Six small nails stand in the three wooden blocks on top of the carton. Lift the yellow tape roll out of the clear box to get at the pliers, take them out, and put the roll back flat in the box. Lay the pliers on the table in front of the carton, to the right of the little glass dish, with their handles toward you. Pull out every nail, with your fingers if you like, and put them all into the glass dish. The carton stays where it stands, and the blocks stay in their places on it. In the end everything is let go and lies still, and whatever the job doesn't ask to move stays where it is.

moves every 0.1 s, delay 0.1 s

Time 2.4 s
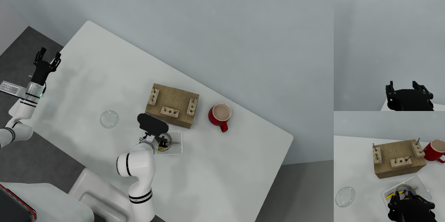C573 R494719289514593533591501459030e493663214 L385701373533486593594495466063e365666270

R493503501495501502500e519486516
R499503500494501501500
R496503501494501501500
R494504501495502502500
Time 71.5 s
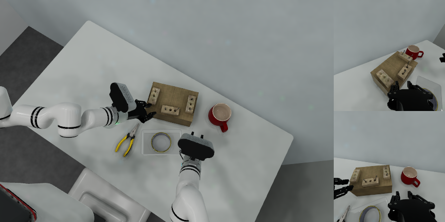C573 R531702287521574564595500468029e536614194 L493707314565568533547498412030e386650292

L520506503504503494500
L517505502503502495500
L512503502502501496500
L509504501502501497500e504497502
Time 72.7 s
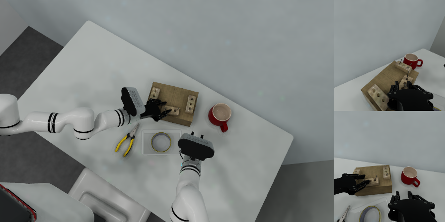C573 R531702287521574564595500468029e536614194 L503712317574558534543498410030e389652289

L500499502
L499500502
L499500502
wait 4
L500500500501500500470
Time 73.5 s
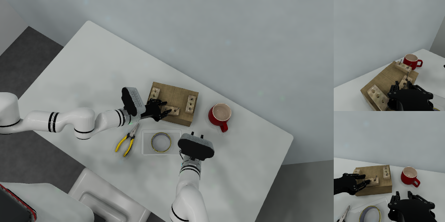C573 R531702287521574564595500468029e536614194 L503711317574558534543499410030e390651290

L500500500501500500470
L500500499500500499482
hold
hold
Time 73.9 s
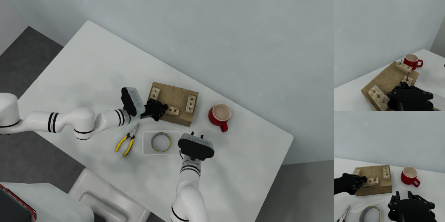C573 R531702287521574564595500468029e536614194 L503711318574557535542500409004e389651290

hold
L500495499
L500489499
L500484502
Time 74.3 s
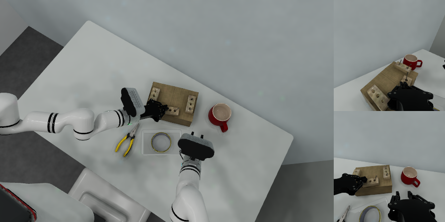C573 R531702287521574564595500468029e536614194 L503709317574557534542499409004e389651291

L500481504
L499483503
L497486502e499489511
L484492502498499505497e494486515
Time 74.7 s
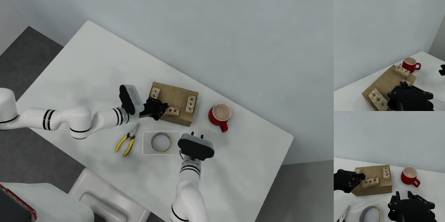C573 R531702287521574564595500468029e536614194 L502703316574558534543499410004e387647295

L471495503496498509497
L465497504494496509497
L463498504495496509497
L462498504495496509497
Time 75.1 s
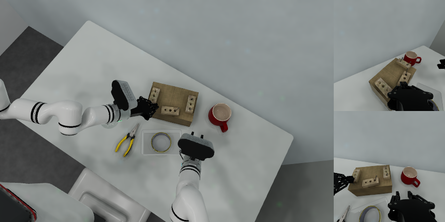C573 R531702287521574564595500468029e536614194 L490703316565569532546497411004e384643299

L478498504497497505497
L478499504497497506497e493498503
L469500500495497508497e491497504
L462502501494496509497
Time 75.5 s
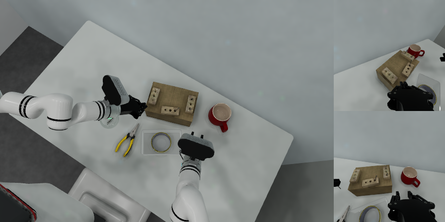C573 R531702287521574564595500468029e536614194 L476703315555579528551496414004e380639302

L462507502494496510497
L464510503494496510497
L466512502494496510497
L470517502495495510497
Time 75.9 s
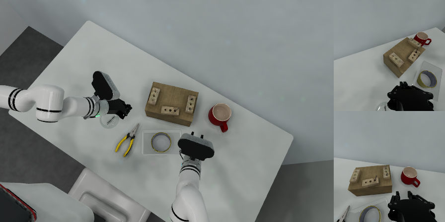C573 R531702287521574564595500468029e536614194 L464707315543587524555495417004e377637304

L472522502495495510497e499505497
L473524500494496510497e499507496
L474526498493496509497
L475527499493496509497
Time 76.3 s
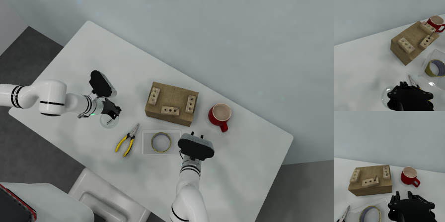C573 R531702287521574564595500468029e536614194 L452716315529594518561497421004e377638303

L475528499494496509497
L485517499496498505497
L489518499496498505497
L490522500496497507497
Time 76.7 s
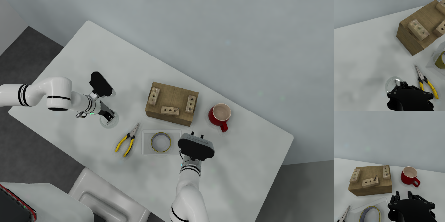C573 R531702287521574564595500468029e536614194 L445725314519598512564497423004e378640302

L490522499496497507497
L493517498497499505497
L494513500498499503497
L497510500498499503497
